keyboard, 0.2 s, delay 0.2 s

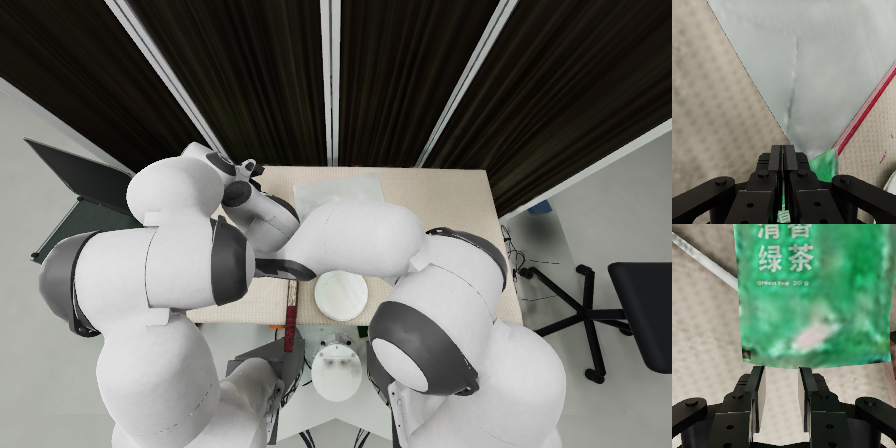R -226 790 240, -5 100 -2, 94 4 -35, 20. L -196 799 358, 65 73 -20, 68 -68 -27, 1. Camera 866, 0 93 36, 100 0 0

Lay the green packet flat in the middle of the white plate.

R> d17 r1 s15 q1 L> d13 s15 q2 x1
